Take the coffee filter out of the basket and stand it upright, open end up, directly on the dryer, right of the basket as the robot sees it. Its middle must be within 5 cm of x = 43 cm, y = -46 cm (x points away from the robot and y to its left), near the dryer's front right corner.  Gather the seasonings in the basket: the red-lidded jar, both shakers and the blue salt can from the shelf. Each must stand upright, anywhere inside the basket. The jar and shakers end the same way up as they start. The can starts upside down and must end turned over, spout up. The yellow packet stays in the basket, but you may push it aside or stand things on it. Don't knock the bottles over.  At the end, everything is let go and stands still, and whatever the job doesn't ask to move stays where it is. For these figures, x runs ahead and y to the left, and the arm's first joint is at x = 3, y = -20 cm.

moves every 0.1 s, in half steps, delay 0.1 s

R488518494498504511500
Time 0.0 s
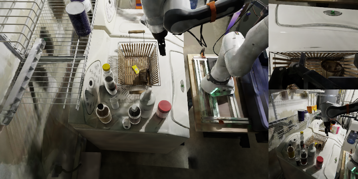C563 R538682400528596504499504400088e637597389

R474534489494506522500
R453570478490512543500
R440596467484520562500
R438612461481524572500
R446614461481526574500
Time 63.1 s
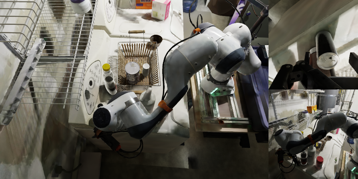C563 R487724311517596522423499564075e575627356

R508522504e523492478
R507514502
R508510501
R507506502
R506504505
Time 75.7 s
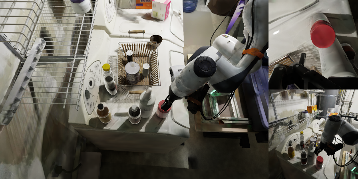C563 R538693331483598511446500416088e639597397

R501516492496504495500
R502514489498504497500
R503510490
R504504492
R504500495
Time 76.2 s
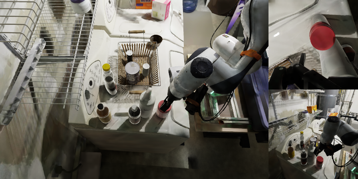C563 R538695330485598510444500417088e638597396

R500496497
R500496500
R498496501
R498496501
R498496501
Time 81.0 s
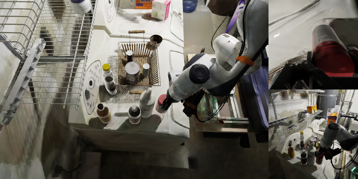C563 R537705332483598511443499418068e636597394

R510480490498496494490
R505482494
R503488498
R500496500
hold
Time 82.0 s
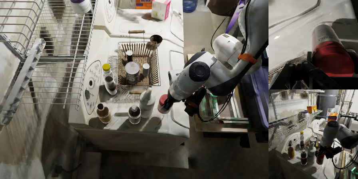C563 R539702331486598510444500417068e637597395

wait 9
R500476500
R500454500
R500404503
R502360506
R509340538
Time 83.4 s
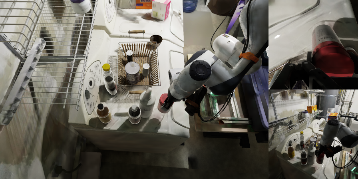C563 R538695331485598511444501417068e640598397

R516340568
R526382618
R533424653
R533462678
R532486692e616552551
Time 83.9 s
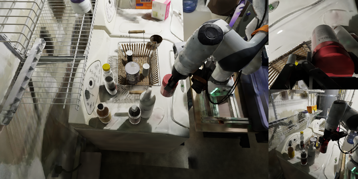C563 R540674347486599509444500417068e650601405

R516500698e602548533
R502502696
R473502690
R451502682
R421500667
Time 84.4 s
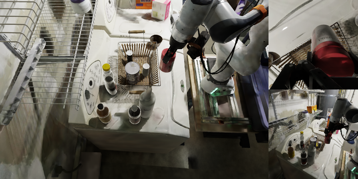C563 R539673386487599508444499417068e662606411

R395498657
R373502648507500502490
R361510645508500501490
R374540622510500500490
R393566601510500497490
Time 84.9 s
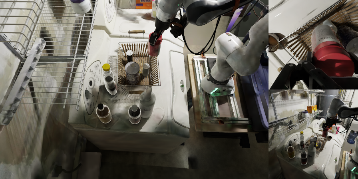C563 R524676409485599505444496417068e654604411

R425594567510500497490e398468457
R448608541509498498490
R468616521506498501490
R483624510
R492626506
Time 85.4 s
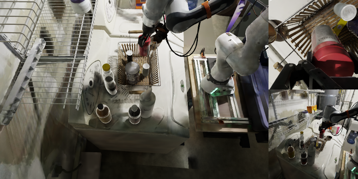C563 R513696420486599510444500417068e636598405

R496624505
R496604505
R495586504
R494560502
R493540500
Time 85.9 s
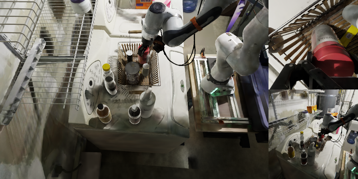C563 R513715420487599510444501417068e627597403

R493522500
R492508499
R493502498
R493498498
R494498499
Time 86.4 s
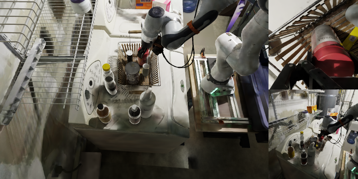C563 R513719421487599511444501417068e624597401

R496498498
hold
hold
hold
hold
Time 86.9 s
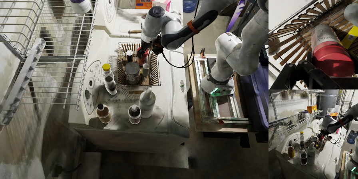C563 R512719420485598510444500417068e624597401

hold
hold
hold
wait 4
R499498498500500500521
R499498498500500500521
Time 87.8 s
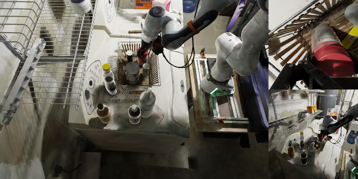C563 R512719421485598510444500417068e624597401

R499480498500500500521
R502464499500500500513
R502428499
R506398501
R515368504
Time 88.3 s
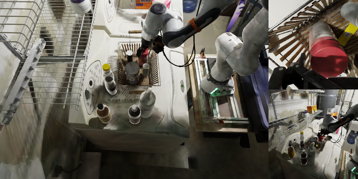C563 R512712420483598508444498417089e630598403

R524352505504500495500
R536358508504502495500
R543368508506502495500
R540402510506502495500
R534430509508502494500
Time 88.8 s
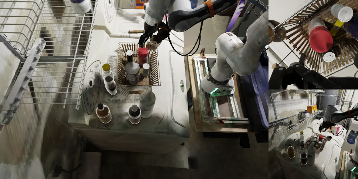C563 R515688419483598506445496416089e642599406

R523464510508504494500
R512488513510504493500
R506500515510504493500
R504504515510504493500
R504504515510504493500
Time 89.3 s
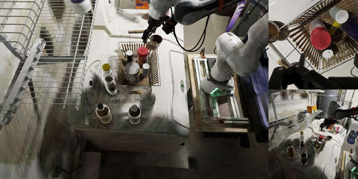C563 R518681418482598505446495416089e648601408

R502504513510504493500
R501504512508506494500
R498502507505506496500
R496500505
R495500504
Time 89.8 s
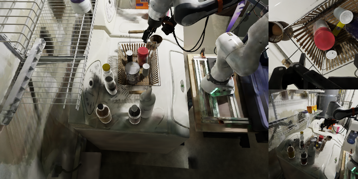C563 R519682420485598509444500417089e647600407

hold
hold
hold
hold
hold
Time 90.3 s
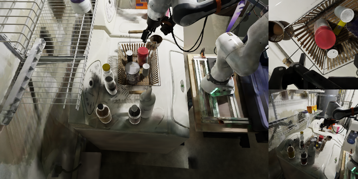C563 R518682420486598510444500417089e646600407

hold
hold
hold
hold
hold
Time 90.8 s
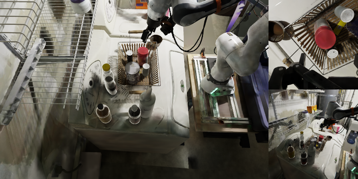C563 R518682420486598510444500417089e646600407

hold
hold
hold
hold
hold
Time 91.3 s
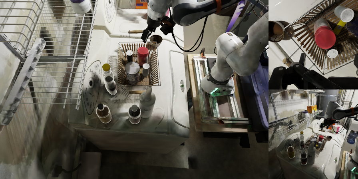C563 R518682420485598510444500417089e646600407

done
